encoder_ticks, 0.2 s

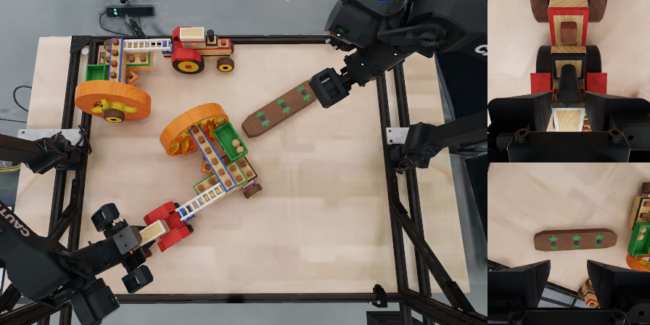R joints -21 81 89 -86 1 36, 100 -220 253, 8 17 -98, -53 84 10, 44. L joints -54 99 71 -59 -31 -85, -208 204 118, 27 -44 -85, 85 52 0, 31. Camera -172 -22 805, 20 0 -98, -1 -100 0
1806,2968,3055,1065,2057,2462,44,1431,3174,2855,1371,1691,1081,31

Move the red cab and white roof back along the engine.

1806,2968,3055,1065,2057,2462,46,1403,3177,2858,1355,1695,1049,0
